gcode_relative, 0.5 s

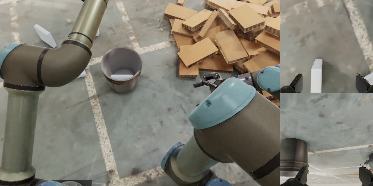R 380 -247 202, 0 84 -54, -100 0 0, 87. L 859 217 173, -2 0 -100, -99 11 2, 88. Camera -4 -18 1017, 44 0 -90, -1 -100 0

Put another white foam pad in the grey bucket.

T2 G91 G1 X24.9 Y35.9 Z-27.8 A-0.1 B-0.8 C-1.2 S87.4
